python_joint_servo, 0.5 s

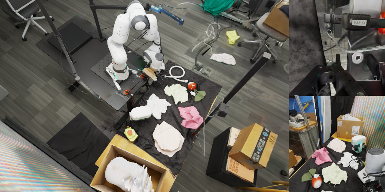R joints 63 17 -11 -162 55 165 -95, 190 198 5, -21 -1 -98, -98 -4 21, 50. Camera 800 -582 1508, -30 34 -89, 75 67 0
arm.servo_j([1.107, 0.295, -0.188, -2.829, 0.962, 2.886, -1.665])
arm.gripper.move(0.050)

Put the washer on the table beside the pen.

arm.servo_j([1.103, 0.312, -0.179, -2.817, 0.970, 2.889, -1.669])
arm.gripper.move(0.011)
